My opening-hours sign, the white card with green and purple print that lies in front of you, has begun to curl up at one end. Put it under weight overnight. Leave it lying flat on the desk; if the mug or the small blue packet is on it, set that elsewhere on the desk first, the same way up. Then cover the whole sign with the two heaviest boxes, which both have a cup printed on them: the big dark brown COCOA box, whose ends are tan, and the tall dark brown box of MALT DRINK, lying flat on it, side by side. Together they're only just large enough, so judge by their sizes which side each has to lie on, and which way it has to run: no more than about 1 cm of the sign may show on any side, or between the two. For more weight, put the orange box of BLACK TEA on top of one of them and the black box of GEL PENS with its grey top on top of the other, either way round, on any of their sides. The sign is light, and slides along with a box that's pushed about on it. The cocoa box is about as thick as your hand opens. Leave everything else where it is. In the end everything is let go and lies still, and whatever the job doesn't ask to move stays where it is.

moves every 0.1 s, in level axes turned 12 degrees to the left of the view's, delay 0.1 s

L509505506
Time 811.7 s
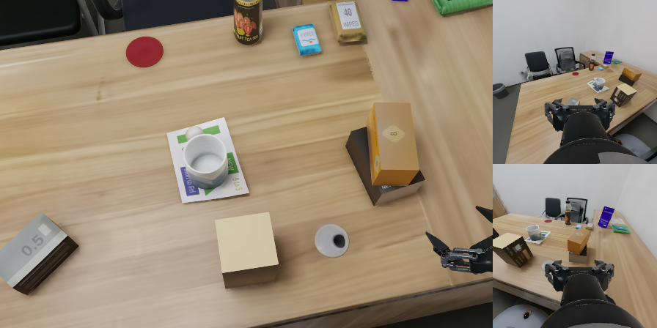C561 R595648305482559579597496525102e587608159 L398609304535557574591499458102e394576162

L519509512
L534513518e489488507
L540516522e484482510
L548522524
L552522527
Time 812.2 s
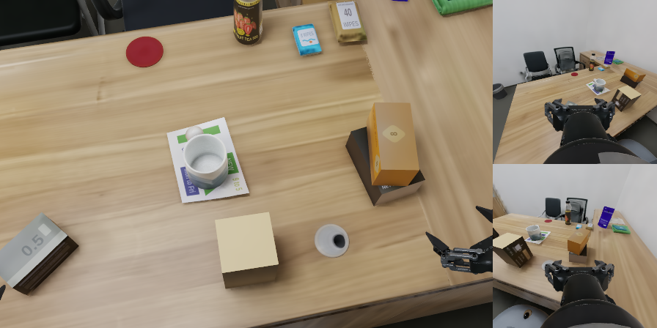C561 R595648305482559579597496525102e587608159 L412617314534557575591500459102e388574168

L556521528e469491535
L555521528e464483544
L554524526
L554523527
L553522527495501502500
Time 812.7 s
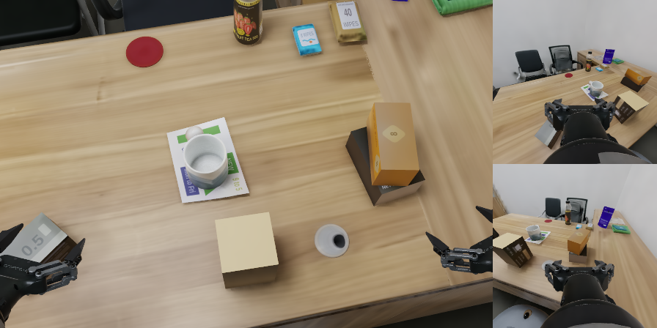C561 R595648305482559579597496525102e587608159 L438628330534557575591499459102e374568196

L552523527491500504500e470468610
L551521528489499506500e485452629
L549523528487499507500
L548523530487499507500
L545523532487498507500e547462613
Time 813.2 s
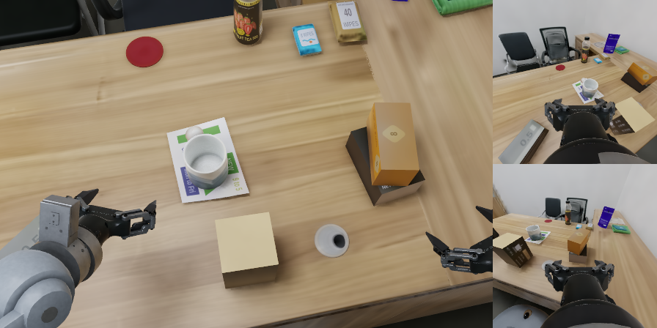C561 R595648305482559579597496525102e587608159 L465641343527575561592498461102e371552252

L545523534487498507500e558471598
L543521536487497508500
L540522535488497506500
L538521534490498505500
L526521528492497504500
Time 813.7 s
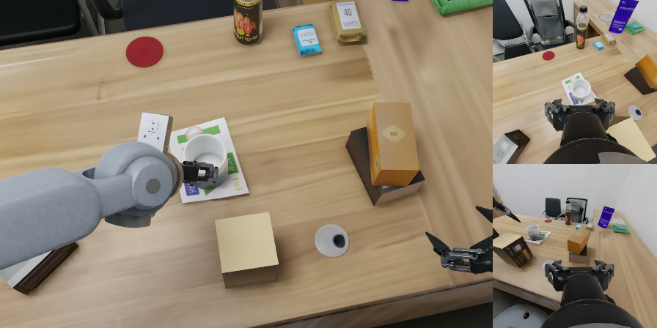C561 R595648305482559579597496525102e587608159 L488654357516590540593499464102e398543292

L521519524495497503500
L509519516497498502500
L503516510
L499509505
L500504501e504497502
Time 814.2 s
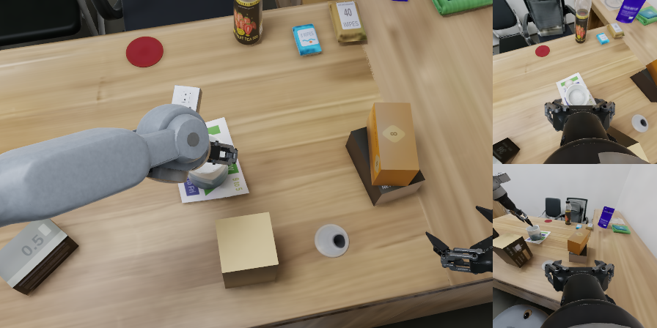C561 R595648305482559579597496525102e587608159 L494661363512592536594500467102e411546302

Le503495501
hold
hold
L500506503
L499513505
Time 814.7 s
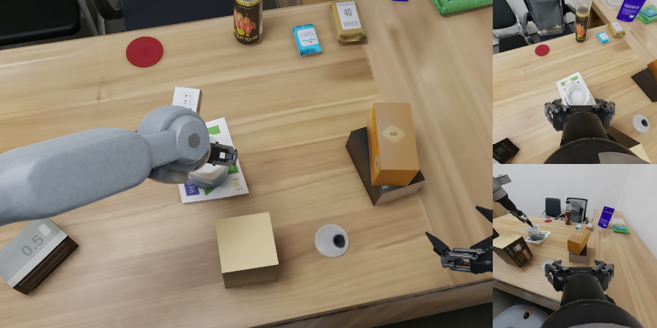C561 R595648305482559579597496525102e587608159 L494662364513592536594500466102e412546303

L499522505
L500525505
L501524505
L501521505e514503507
L501516504500500500494e513498506
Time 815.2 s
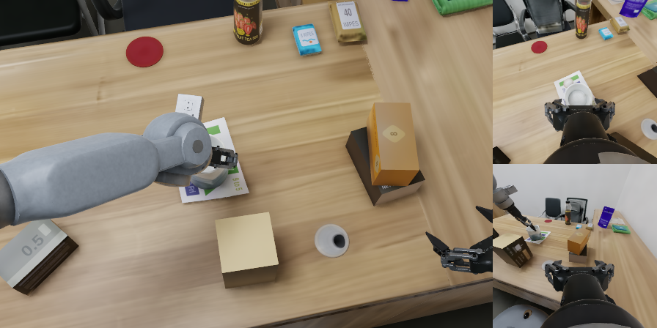C561 R595648305482559579597496525102e587608159 L495673366513592536594500467102e415551305

L499511504500500501494
L498504504501500500488
L499501500500500500488
L499500498499500500488
L499500499500500501489e503495501
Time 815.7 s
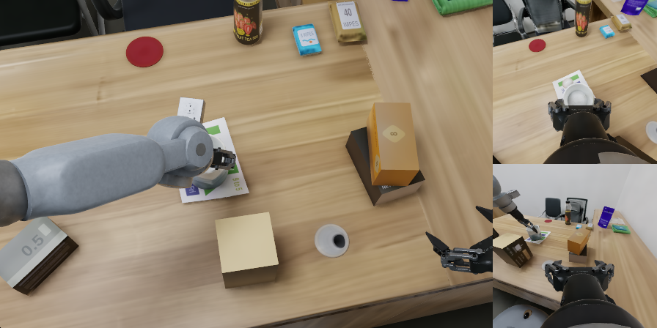C561 R595648305482559579597496525102e587608159 L495675367513592536594500466090e418550306

L499500499500500501494e503495501
L499500500500500500494
L499500500500500500494
L499493500500500500504
L499486500
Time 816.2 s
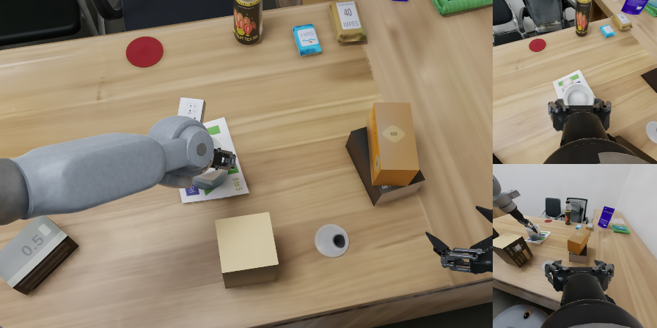C561 R595648305482559579597496525102e587608159 L494675366512593536594500466090e418549306

L498477502
L497472504
L485477505
L473485506
L459492507
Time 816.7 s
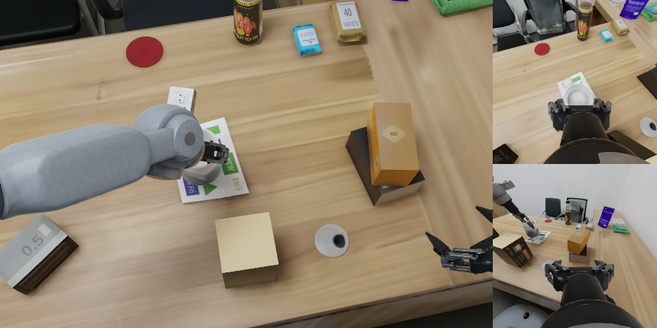C561 R595648305482559579597496525102e587608159 L487666367512593536594500466090e412543302

L453494507
L448496508e474489481
L447498509e477489481
L446501510
L445503511
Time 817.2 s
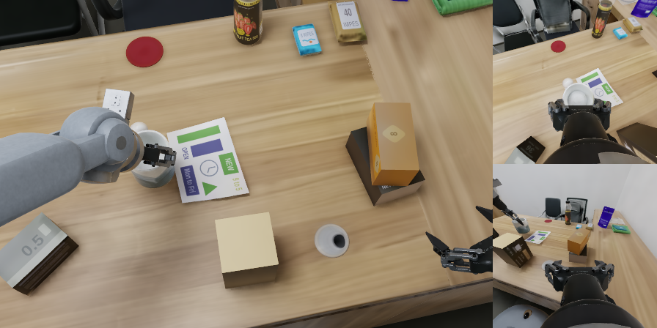C561 R595648305482559579597496525102e587608159 L462666370513593535594500466090e399540293

L449505510
L453506510
L463509509e497496496
L469512507e502496500
L483513505
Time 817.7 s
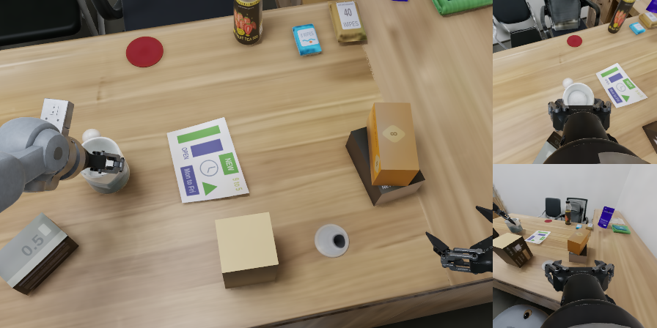C561 R595648305482559579597496525102e587608159 L440672373513593535594500466090e393541288

L494514506
L500511503
L501506502
L501501504e506495504
L501500502e506495504
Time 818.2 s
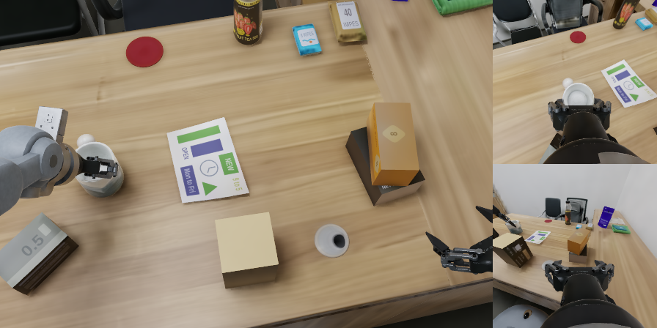C561 R595648305482559579597496525102e587608159 L438676374513592536594500467090e394542290

hold
hold
hold
R498499511497503499500 L500499500500500500514
R496497522494506499500 L500499500500500500513
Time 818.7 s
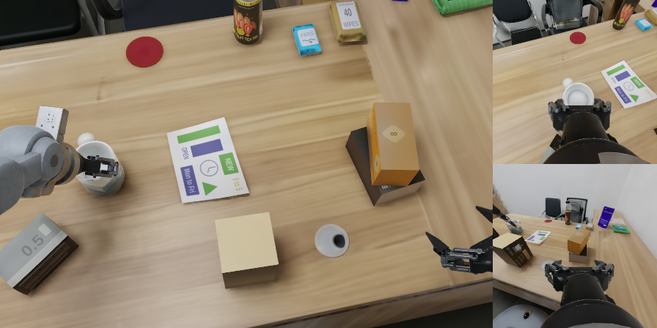C561 R596649306485561578598496522102e594605163 L438676374513592536594500467091e395540290

R488489538490508498500e638429550 L500492498500500500510
R486493541484510497500e660408596 L499485496
R482496550475515497500e654401659 L498473494e496478489
R480498558467520497500e631327732 L497466492e495473486
R485500561462523496500e578279760 L500457484503500499500
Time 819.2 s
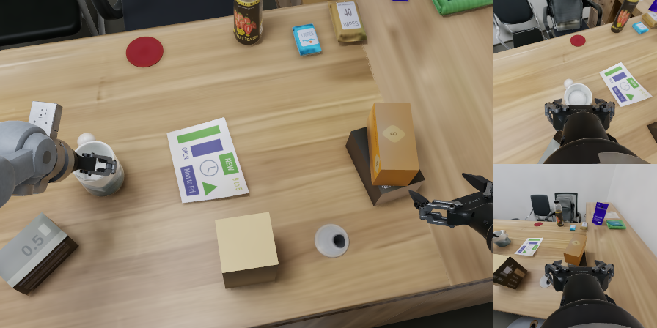C561 R585640327486565575599507512102e630584190 L437666372512592536594500467101e391534284

R508508557455530491500e524270755 L502452476505500498500
R531516551455534486500e482297724 L510456461506501497500
R532515552460534485500e453337695 L516459454507501497500e471485447
R521514545470527487500e446386652 L520466448507501496500e473493446
R508514536481518489500e450433608 L521470448507502496500
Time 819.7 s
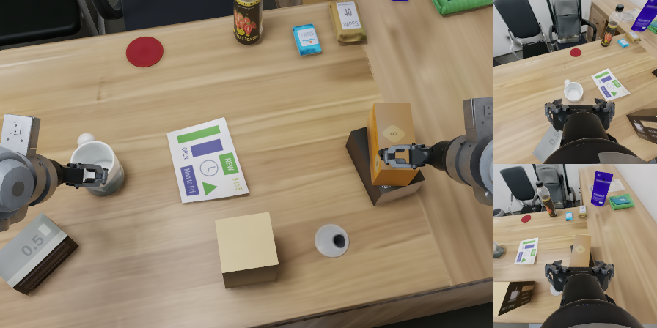C561 R586645342500590544599507486102e645544243 L440643356515586548595501468101e379527262

R500508524492508493500e468472559 L519478453505502497500
R500504508 L517482460504501498500
R502501501 L512486471503501498500
L511490477502501498500
L505494489e500495490
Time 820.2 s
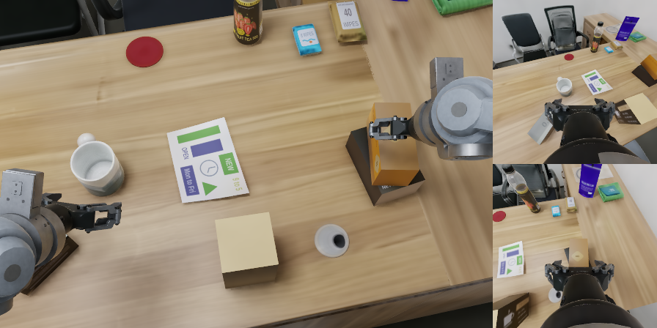C561 R586647348509592537598499479102e635531265 L446634338519582554594500467101e370532243

L503498495e504488499
hold
hold
hold
hold
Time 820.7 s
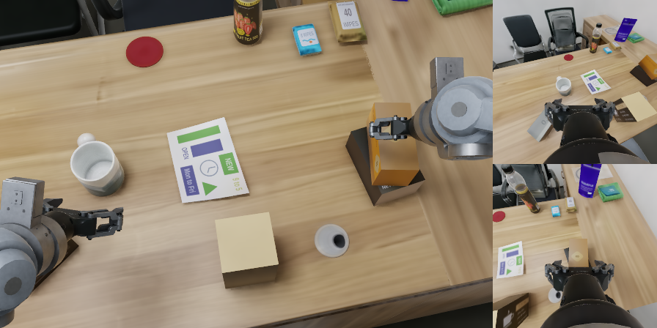C561 R586647348509592537598499479102e635531265 L446634337519582554594500467101e370531241

R501507500500500500494
R502514501500501500494
R502521502500501500490
R502524504500500500494
R502523503499500500488
R502520503499500500490e499513509
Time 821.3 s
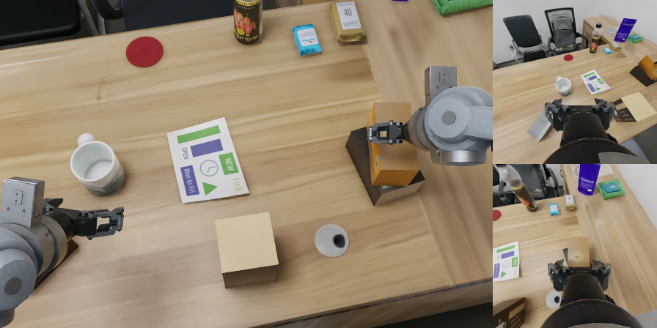C561 R587656350509592538597500478090e634534269 L446634337519582554594500467101e370531241

R501515503500500500488e500512506
R501512502500500500493
R500505501500500500488
R499500500500500500488
R499498500500500500488
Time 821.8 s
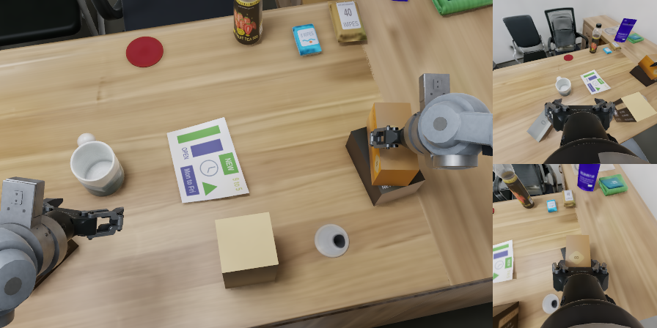C561 R588661351510592537597499478071e633537272 L446634337519582554594500467101e370531241

R499499500500500500490
R499499500500499500491
R499499500500499500492
R499499500500500501504
hold
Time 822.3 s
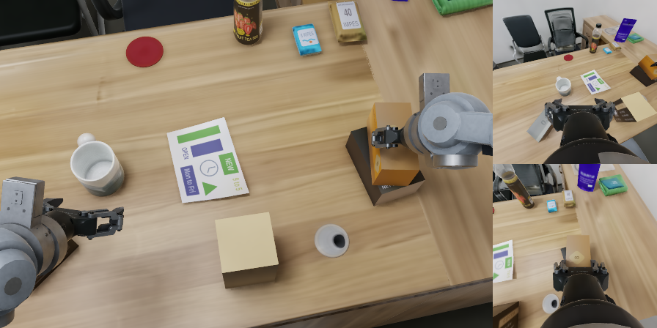C561 R588661351509592537597499478069e633537271 L446634337519582554594500467101e370531241

hold
R500492500
R500485500
R502477503
R504473504
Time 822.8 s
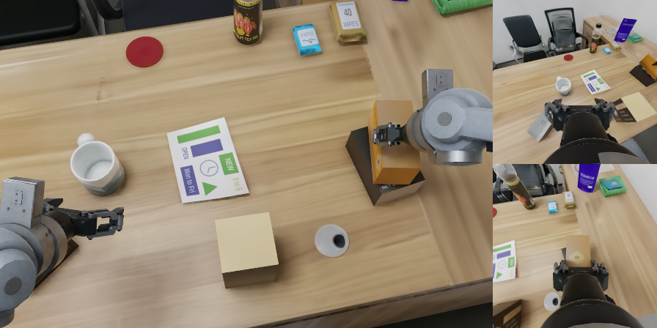C561 R588656350509593537598499478069e634536269 L446634337519582554594500467101e370531241

R515477512
R525484517
R538496524e507508492
R545505528e504509497
R549513529
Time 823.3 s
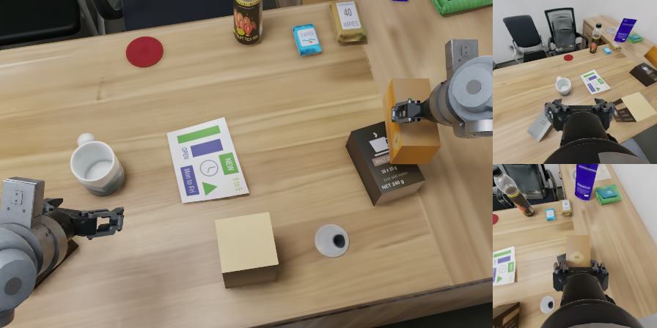C561 R600651359508592537598500479069e636536265 L446634337519582554594500467101e370531241

R549517528
R548524526
R546527525
R541530521500500499500
R535532518e487510524
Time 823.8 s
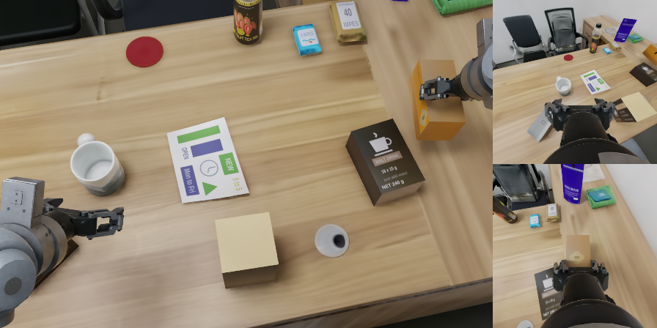C561 R621662372507592538598501479069e634541271 L446634337519582554594500467101e370531241

R523531510e487509523
R515528506
R507522502
R503517501
R501508502
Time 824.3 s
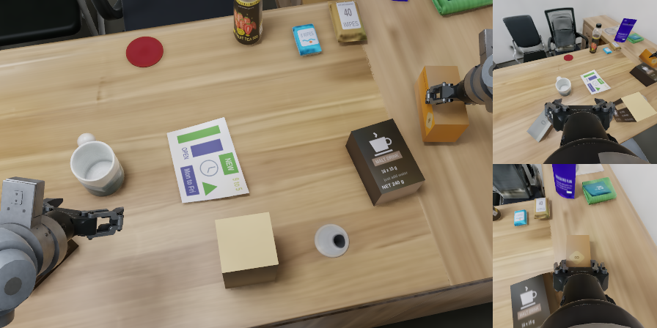C561 R627675374508592537598500479069e631545278 L446634337519582554594500467101e370531241

R500502502
R500499503
R500499503
hold
hold
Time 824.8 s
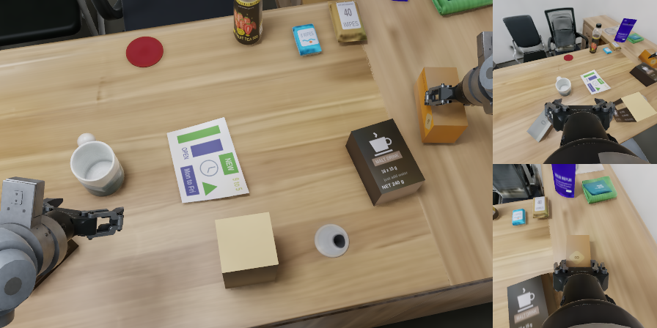C561 R627675375508592538598500479069e630546279 L446634337519582554594500467101e370531241

hold
R500504499
R500507499
R500507498
R501505499
R501504500
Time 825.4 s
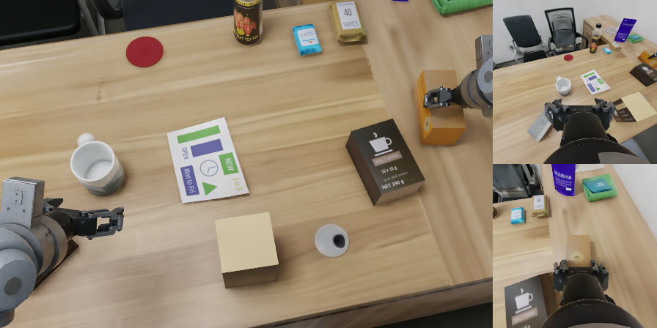C561 R627678374508592538598500479069e630547280 L446634337519582554594500467101e370531241

R500504500e495498506
R500502500e495498505
hold
R502501499
R502501499
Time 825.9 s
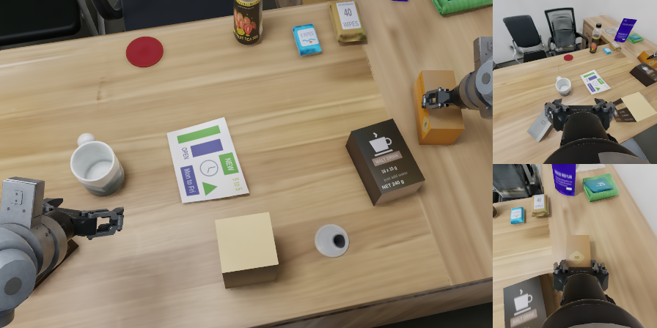C561 R627679375508592538598500479069e629547281 L446634337519582554594500467101e370531241

R501501499
hold
hold
R500500499499500499520
R500499499499500499520
R500491497500500500515
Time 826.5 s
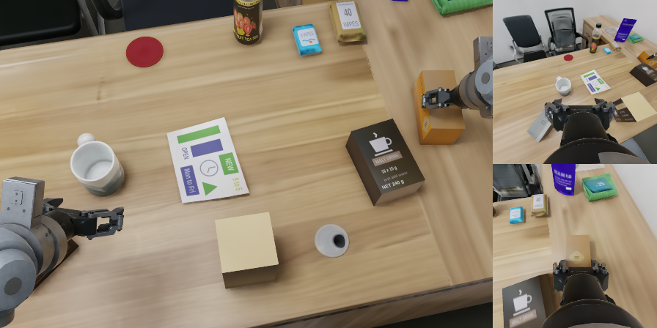C561 R627678375509592538598499479085e629546281 L446634337519582554594500467101e370531241

R500484495
R499474492
R498468491
R491470488500498501500
R484477485500495502500e507481482
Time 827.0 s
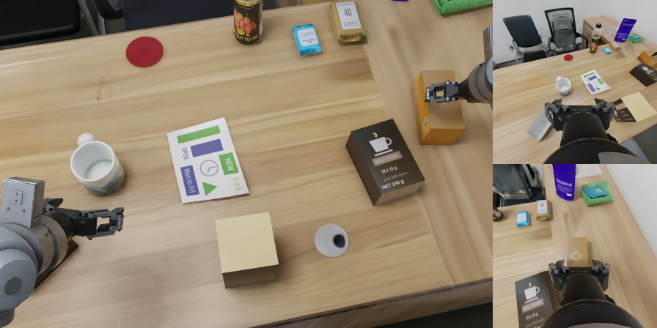C561 R626666372508592538598500480088e632540274 L446634337519582554594500467101e370531241

R470485475500491504507e508483479
R460488469500488504507
R450494463500486506512
R443496462500484507508
R446502463500485506505
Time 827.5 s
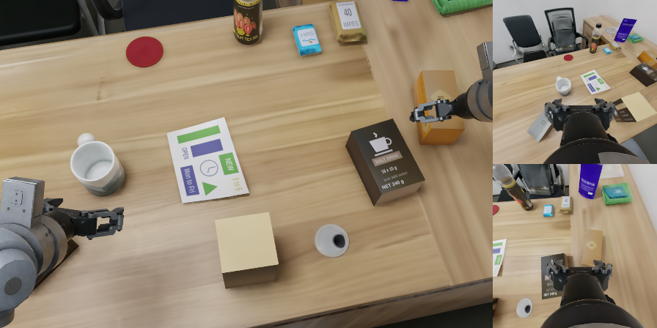C561 R606661357493592539600507502101e636534264 L446634337519582554594500467101e370531241

R450504467500486506500
R460510474499489505500e498497502
R470514482499492503500e494497511
R484517492499496501500
R494519498
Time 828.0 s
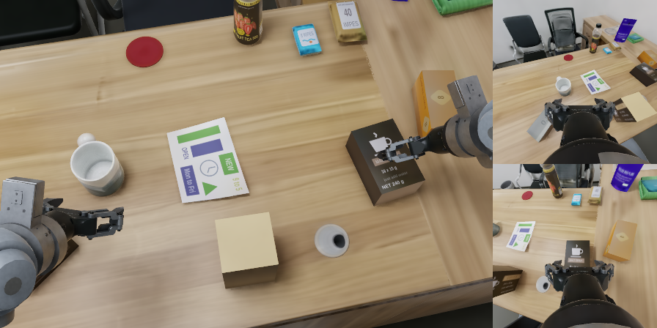C561 R588666346480591536597514519102e637534263 L446634337519582554594500467101e370531241

R499511502
R500503501
hold
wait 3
R500505501
R501511501
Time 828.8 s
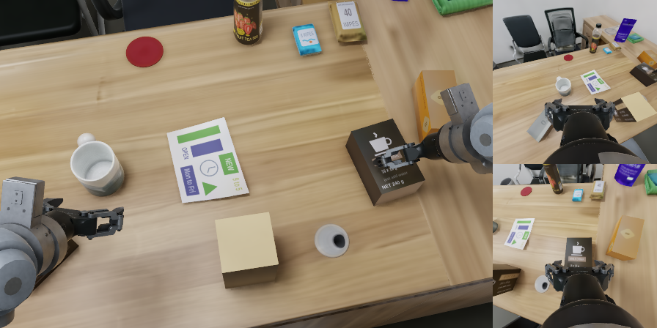C561 R588669347480591536597514518102e636536266 L446634337519582554594500467101e370531241

R501514501
R500514502
R494510502
R490506500
R492506501501502495500
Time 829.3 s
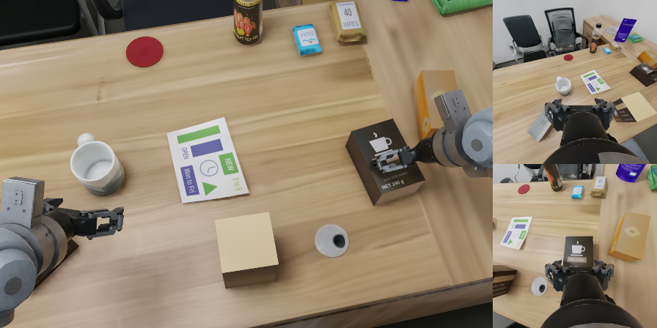C561 R587674348480591536597514518102e634538271 L446634337519582554594500467101e370531241

R495508501501503491500
R494510499500503491500
R496511501501503491500
R498512501500501495500
R499511500
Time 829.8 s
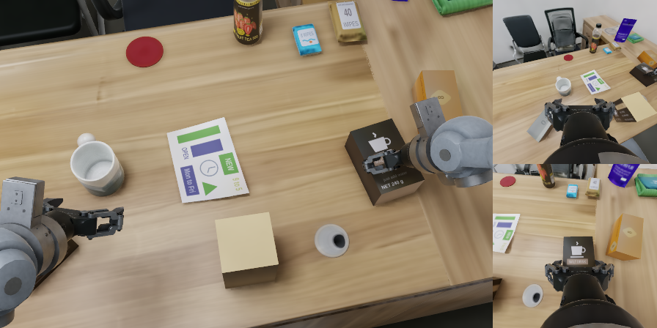C561 R586679349496592538599499513102e629539278 L446634337519582554594500467101e370531241

R502507500
R501502500
hold
hold
R500501500500500500494
R500502500500500500494
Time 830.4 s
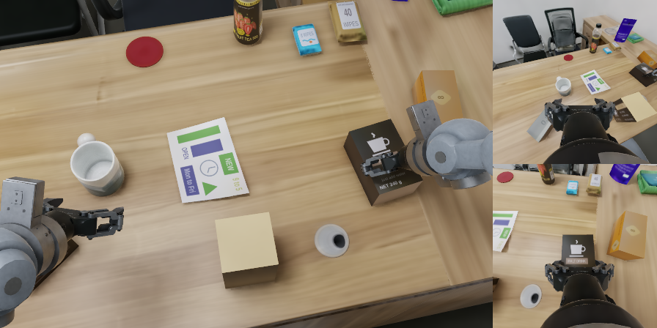C561 R587680349496592538599499512101e629540279 L446634337519582554594500467101e370531241

R499501501500500500488
R500499501500500500490
R500492500500500500488
R500484500500500500494
R495479501501497500494
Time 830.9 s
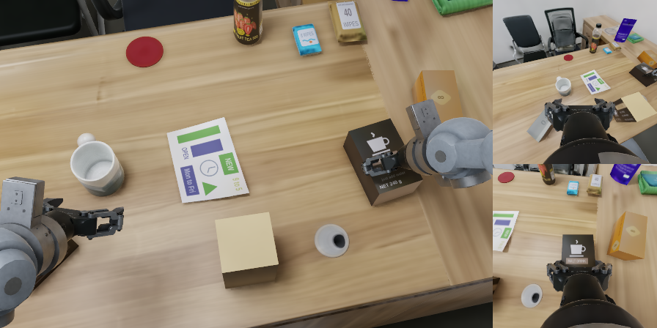C561 R586678349496593538599500513096e628538279 L446634337519582554594500467101e370531241

R490478502501495500494
R475483502500490500504
R463487504500485500500
R450490505500479500500
R445490507500476500500e482497520
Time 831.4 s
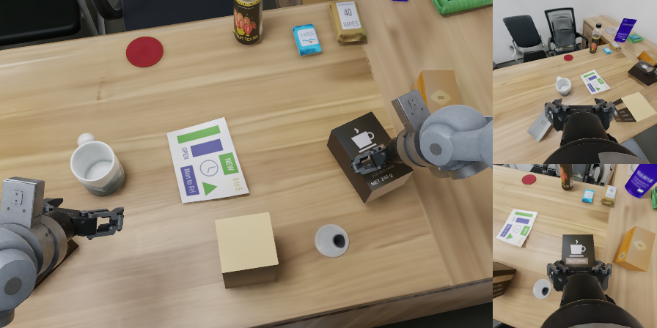C561 R572670350487592536594499535096e624534281 L446634337519582554594500467101e370531241

R443493507500474500500e479499522
R444495507501474500500
R444496507500473500500
R443496507500472500500
R445497509501472500500
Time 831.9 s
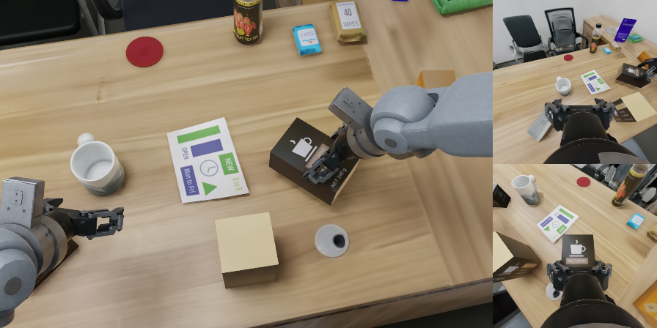C561 R543668352471592525566500575095e610533294 L446634337519582554594500467101e370531241

R444498509501472500500
R444499510501473500500
R443499510501473500500
R444501510501474500500
R444502510501476500500e460521519
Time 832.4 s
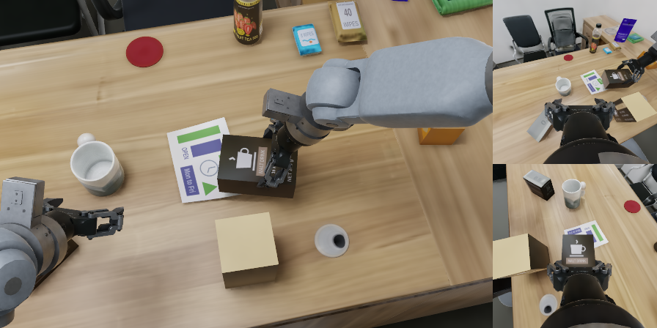C561 R514668354463592508520500598095e589535306 L446634337519582554594500467101e370531241

R450504510501480500500e468526515
R454505509500484501500
R466509507500488501500
R477513507501491500500
R490515505501496500500e499526504
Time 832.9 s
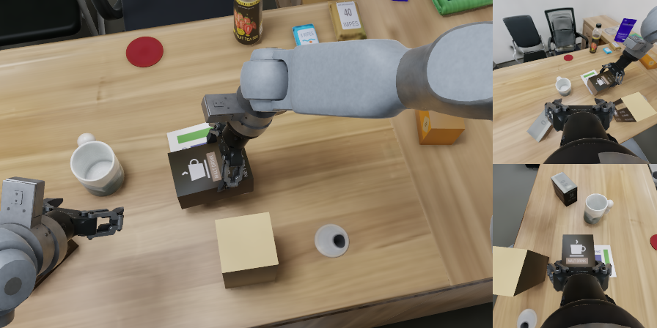C561 R495672357462592497492500600095e574545312 L446634337519582554594500467101e370531241

R497515503e509525502
R499507501
hold
R500498503
R501499502
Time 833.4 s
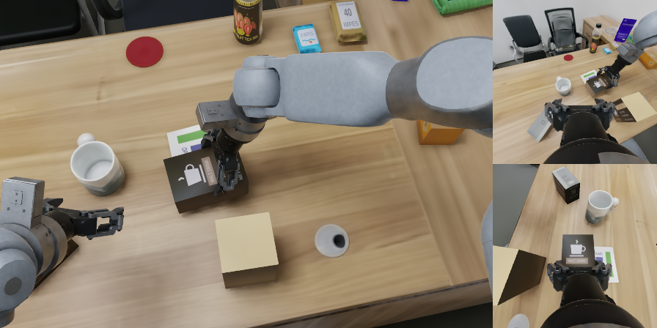C561 R494676357462592497490500600095e574552313 L446634337519582554594500467101e370531241

R501499502
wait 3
R503503501
R506507502500501500500
R504508501
R502508500e506511500
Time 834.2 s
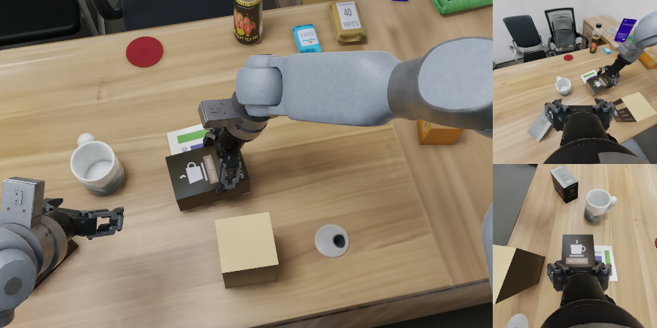C561 R495678358462592497492500600095e575553313 L446634337519582554594500467101e370531241

R500506500e506512500
R499505499
R499503499
R500502499
hold
